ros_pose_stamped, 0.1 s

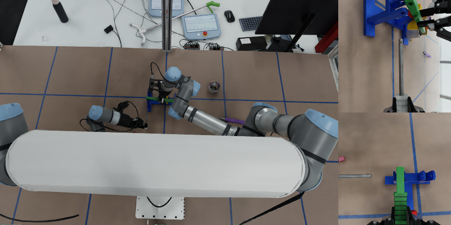R 536 22 114, 2 23 -97, 100 -4 1, 23. L 362 109 104, -2 -81 -58, -1 -58 81, 22. Camera -153 -25 1505, 40 -1 -92, 2 -100 1
right_pose: {position: {x: 0.5363, y: 0.0221, z: 0.1145}, orientation: {x: -0.717, y: -0.688, z: -0.088, w: 0.078}}
right_gripper: {position: 0.0230}
left_pose: {position: {x: 0.3620, y: 0.1091, z: 0.1043}, orientation: {x: 0.889, y: -0.009, z: -0.007, w: 0.457}}
left_gripper: {position: 0.0222}

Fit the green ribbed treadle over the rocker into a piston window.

right_pose: {position: {x: 0.5353, y: 0.0233, z: 0.1146}, orientation: {x: -0.717, y: -0.688, z: -0.082, w: 0.076}}
right_gripper: {position: 0.0002}
left_pose: {position: {x: 0.3780, y: 0.1069, z: 0.1063}, orientation: {x: 0.889, y: -0.009, z: -0.006, w: 0.459}}
left_gripper: {position: 0.0002}
